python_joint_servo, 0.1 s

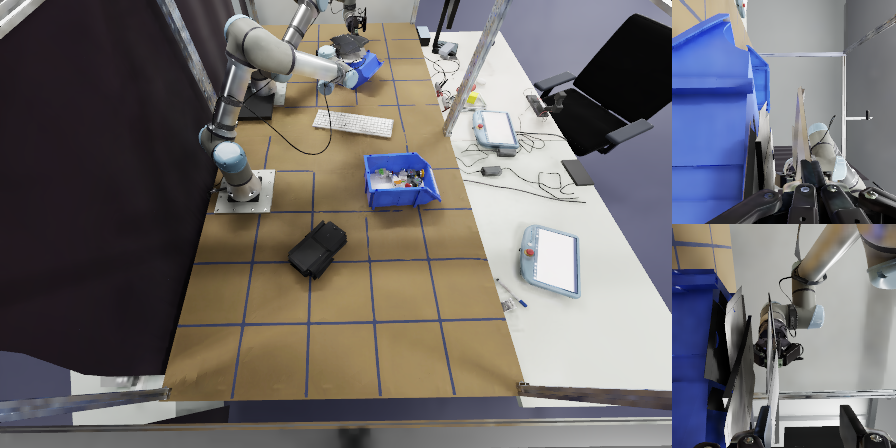R joints 129 -53 83 -30 51 90, 445 367 230, 21 98 0, 0 0 100, 50. L joints -34 -151 -47 -166 49 92, 559 640 188, 15 -99 6, 2 6 100, 1. Camera 421 -1131 1018, 0 49 -87, 100 -1 -1
right.servo_j([2.249, -0.918, 1.445, -0.528, 0.889, 1.569])
right.gripper.move(0.050)
left.servo_j([-0.599, -2.640, -0.823, -2.905, 0.847, 1.607])
left.gripper.move(0.001)

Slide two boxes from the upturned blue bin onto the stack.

left.servo_j([-0.598, -2.631, -0.824, -2.922, 0.847, 1.604])
left.gripper.move(0.000)
